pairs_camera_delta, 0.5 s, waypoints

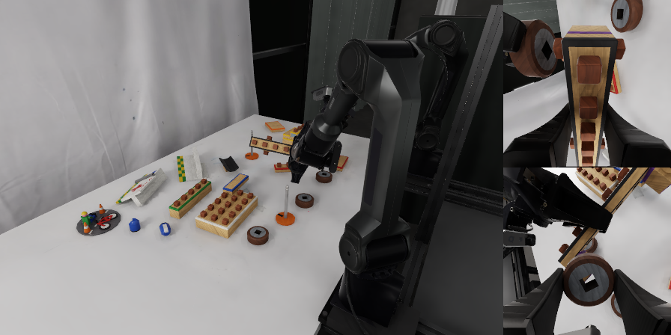R 211 -86 891, -43 87 -23, -41 4 91, 51. L 135 -43 872, 2 -6 100, -23 97 6, 31. Camera 497, 0 -88 -47

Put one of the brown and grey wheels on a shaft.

R: position x=+1 y=+4 z=-5 rotation rx=-2.3 ry=+0.2 rz=-0.9 grip=-41 | L: rotation rx=-0.2 ry=-0.2 rz=-0.1 grip=-31
